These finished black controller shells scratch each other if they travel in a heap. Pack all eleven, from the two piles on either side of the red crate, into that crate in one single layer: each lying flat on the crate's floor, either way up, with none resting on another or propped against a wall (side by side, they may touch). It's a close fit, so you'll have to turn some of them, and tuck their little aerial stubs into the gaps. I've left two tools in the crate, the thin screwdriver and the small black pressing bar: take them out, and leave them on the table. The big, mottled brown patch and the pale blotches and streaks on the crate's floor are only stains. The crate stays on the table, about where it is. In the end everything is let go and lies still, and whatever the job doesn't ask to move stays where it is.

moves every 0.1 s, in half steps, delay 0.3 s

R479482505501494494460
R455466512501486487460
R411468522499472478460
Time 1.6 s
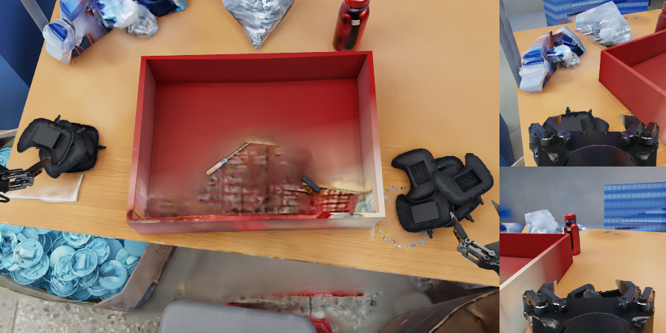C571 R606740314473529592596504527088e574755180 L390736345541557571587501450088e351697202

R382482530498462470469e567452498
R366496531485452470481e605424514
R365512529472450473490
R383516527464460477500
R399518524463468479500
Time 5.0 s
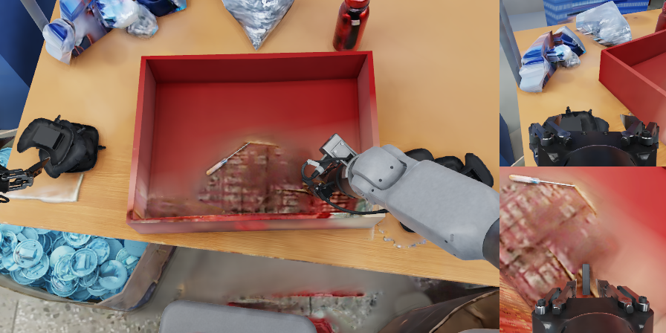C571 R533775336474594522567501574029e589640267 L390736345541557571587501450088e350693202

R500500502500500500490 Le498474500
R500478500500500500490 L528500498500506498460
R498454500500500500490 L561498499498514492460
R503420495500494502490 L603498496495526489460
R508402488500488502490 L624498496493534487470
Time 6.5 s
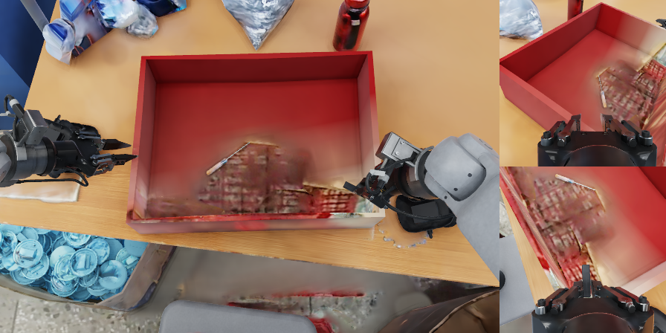C571 R550742323470594516547500588011e592623237 L440738343566568532555485418029e346685241

R520492479498494500490 L527516500499500504500
R542482460498488500490 L551530501498498511500
R576492436500482500490 L590548491496500521500
R595508420500476500490 L606554489494500530500
R596532414498474500490e549544426 L613566494494498540500e574350654
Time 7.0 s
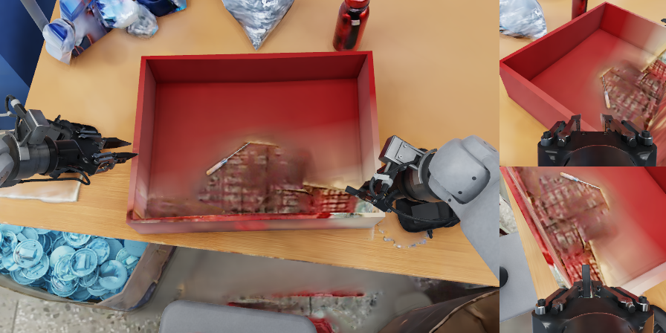C571 R553741320470594514544501590011e593624233 L441740344564569533557486419029e348683244

R589544421500476500490e548550438 L613574484495502544500e608348665
R560550448500484502490 L581564486496502529500
R536552470498490500490 L564552492498502517500
R516530488 L534532495497500507500e549468547
R505512497 L516510497e524478517
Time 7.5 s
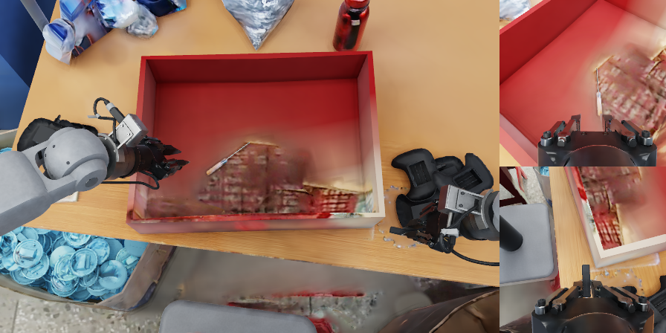C571 R574747301468594507524501597011e602631218 L465754344545584532561498421029e360661271

hold
hold
L504502499
L504502499
L504502499
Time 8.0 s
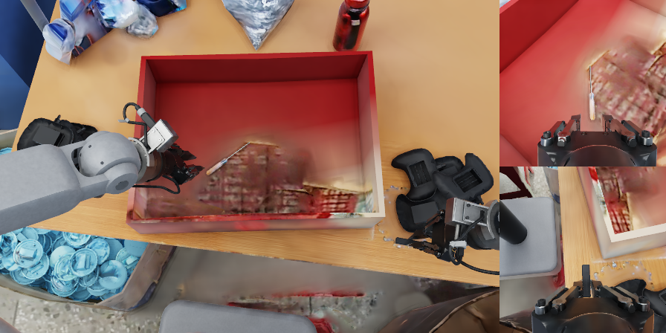C571 R577752299467594505520502598011e605634218 L471759343540586531561500421029e370654281

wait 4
R502528500 L514518507
R502558500 L525538513
R499590494 L534560517500498502500e559490557
R497604497e539564528 L537570521e569494563
R497590495e533560521 L524562515
R497566497 L513550514
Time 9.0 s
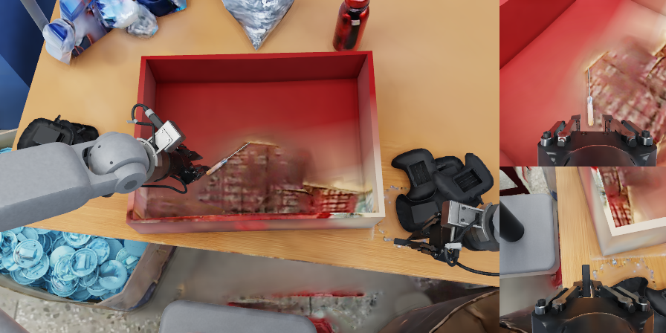C571 R578760299468595506520501598011e607637221 L475764345541586531561500421029e374655286

R500542500 L511536512
R500536498 L510528510
R500520500500502502516 L506514509500498500472e519496512
R500510498500502502516 L501506506500498500472e513490505
R500502500500500500514 L497502503500500500482
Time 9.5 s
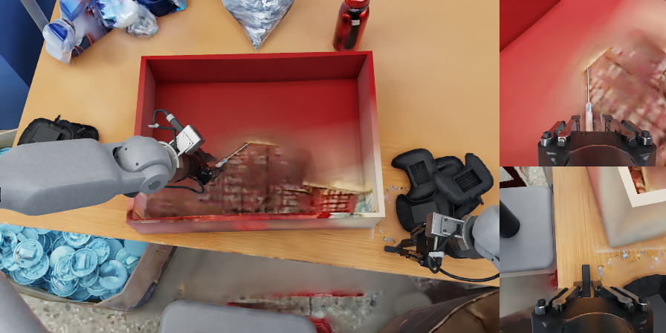C571 R578778299468594505520501598011e612648226 L481776349540586531562500421029e385656296

L498500500500500500492
R507480496 L496466501500500500492
R515460495 L496430499500502500492
R524432497 L485388497502504500492
R527416494 L472366492502506500492
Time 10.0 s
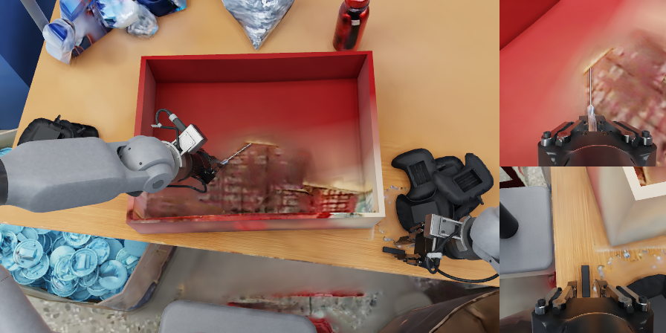C571 R578779299467594506521501598026e613648227 L482777349540586531562500422009e386654296

R536408513502486489500e480462472 L440370487504508499492e443436398
R540408526502474479500e477460497 L416386479504510499492e434450383
R546414549502466473500 L381422471502510500492
R552424560501462469500 L370442467502508498492
R557438565499458467540 L363470462500508498492e416542377
